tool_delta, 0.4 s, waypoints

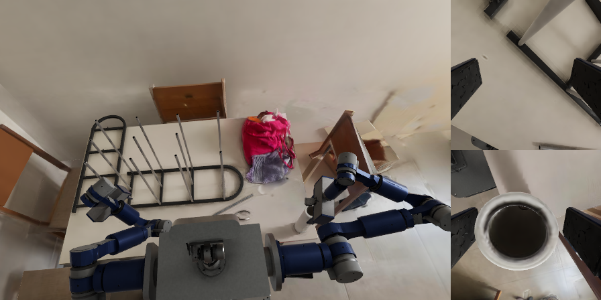R 319 1027 352, -9 100 1, 21 1 98, 79. L -490 1085 412, -5 95 30, 68 -19 71, 86. Camera 1228, -2 84 54, 100 3 0

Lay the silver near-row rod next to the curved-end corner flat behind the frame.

R505500453500500500507 L500500500500500500500
